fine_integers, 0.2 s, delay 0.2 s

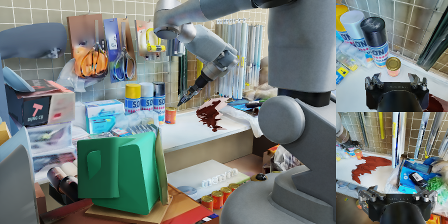R 296 -317 186, 76 25 -60, 30 -95 -1, 104. L 548 40 104, 58 31 -76, 48 -88 1, 78. Camera -462 875 394, 78 -58 -24, -60 -80 0
29553,-31667,18562,-26543,-4074,-13314,10360,54789,3998,10404,-27089,-6954,-10136,7788

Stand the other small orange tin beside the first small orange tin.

29553,-31667,18562,-26543,-4074,-13314,10360,55829,3826,10296,-26649,-7612,-10198,7842
